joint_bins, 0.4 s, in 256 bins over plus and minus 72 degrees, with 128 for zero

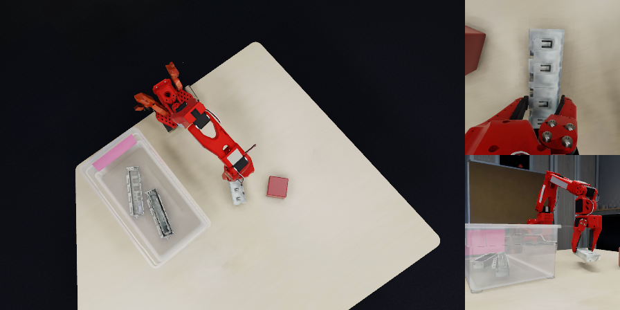R joints -11 24 6 60 -118, 214 31 44, 0 0 -100, -34 -94 0, 34. Camera 378 -87 1436, -15 10 -98, 56 83 0

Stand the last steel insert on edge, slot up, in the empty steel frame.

127 126 132 127 168 29
